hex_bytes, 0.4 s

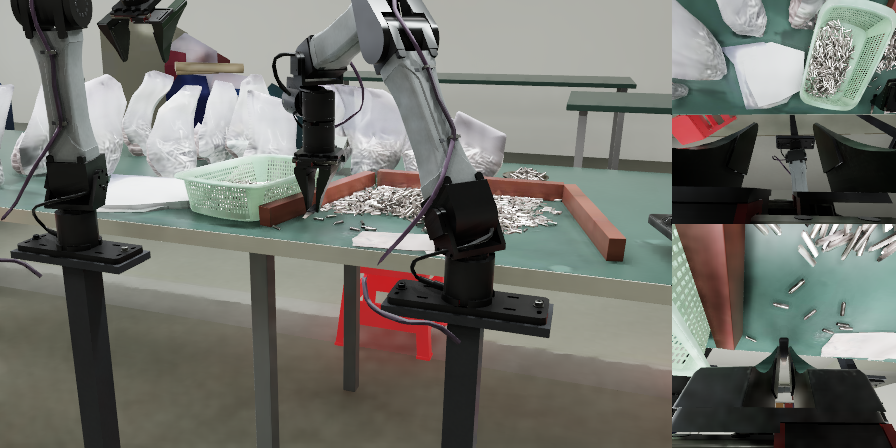R -39 295 1132, -1 100 2, 98 1 -22, 12. L -359 40 1280, 16 88 44, 94 1 -35, 87. Camera 340, 0 28 96, 100 0 0

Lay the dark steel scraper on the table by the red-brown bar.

7E580E8277F27F6805FFF800800800800800800000
